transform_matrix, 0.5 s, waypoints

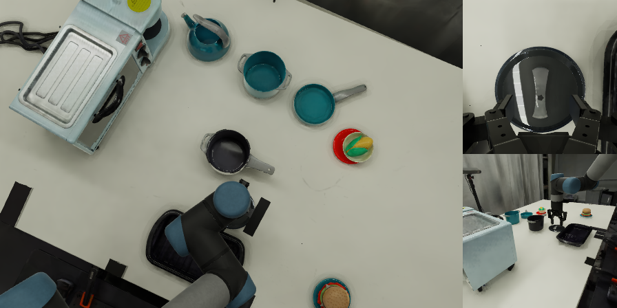R 520 -142 41, -1 0 -100, -100 7 1, 59. Camera 457 -171 1332, 15 7 -99, 42 -91 0
matrix: -0.068 -0.998 -0.007 0.520 -0.998 0.068 0.000 -0.142 0.001 0.007 -1.000 0.041; gripper: 0.059

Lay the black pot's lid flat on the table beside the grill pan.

matrix: -0.068 -0.998 0.000 0.520 -0.998 0.068 0.002 -0.142 -0.002 0.000 -1.000 0.131; gripper: 0.085
